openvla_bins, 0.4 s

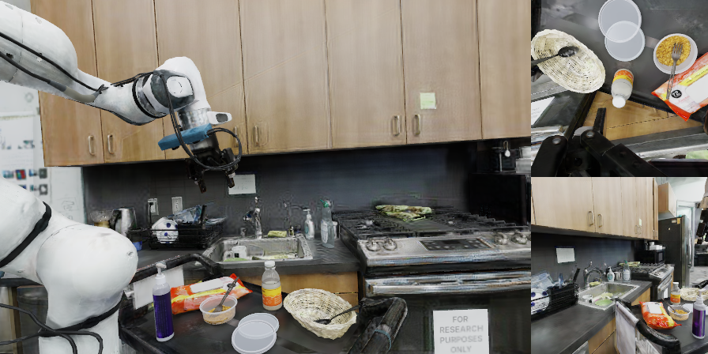R -130 37 745, 25 95 17, -90 17 40, 88. Camera 459, -7 -100 -3

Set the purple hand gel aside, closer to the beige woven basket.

98 139 129 121 103 130 168
